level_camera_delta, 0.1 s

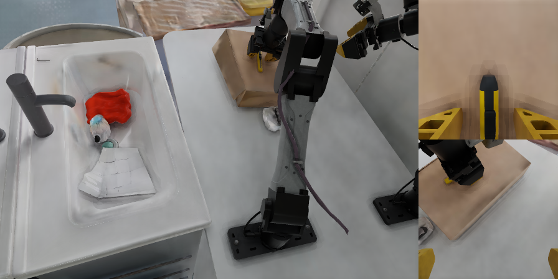R 422 456 702, -62 66 42, 57 2 82, 94. L 217 585 777, -15 94 30, 98 17 -4, 41. Camera 670, 7 80 59, 100 -9 0

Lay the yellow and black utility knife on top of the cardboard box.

R500500500500500500501 L498506502499500501501
